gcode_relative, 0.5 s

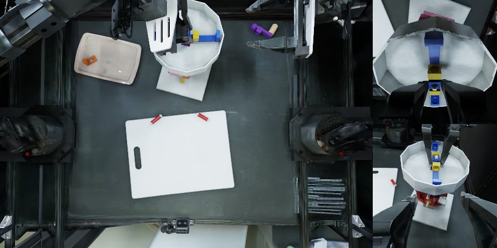R 233 -151 298, 0 94 -34, 99 4 11, 61. L 234 -17 258, 0 -42 -91, 100 1 -1, 18. Camera 15 -8 701, 3 -1 -100, 0 -100 1

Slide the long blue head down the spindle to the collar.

T1 G91 G1 X0.0 Y0.0 Z0.0 A0.0 B0.0 C0.0 S61.6
T2 G91 G1 X-0.2 Y-0.4 Z-6.4 A0.0 B0.0 C0.0 S0.0
